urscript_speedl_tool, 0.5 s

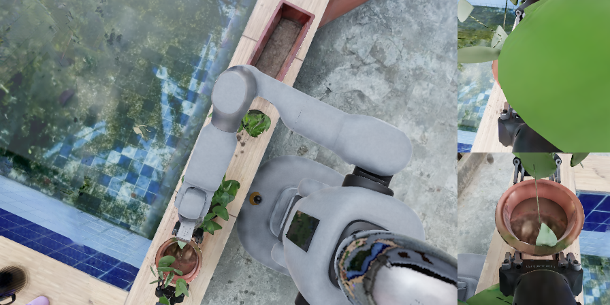R -145 1314 -215, -17 84 -51, -96 -1 30, 56. L -172 1311 -307, 14 84 53, 97 -1 -25, 57. Camera 1370, 0 100 7, 100 0 0

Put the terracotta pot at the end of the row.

speedl(in_tool([-0.009, -0.002, 0.014, 0.00, 0.00, 0.00]), a=5) # right
rq_move(119) # right
speedl(in_tool([-0.011, 0.001, 0.013, 0.00, 0.00, 0.00]), a=5) # left
rq_move(120) # left
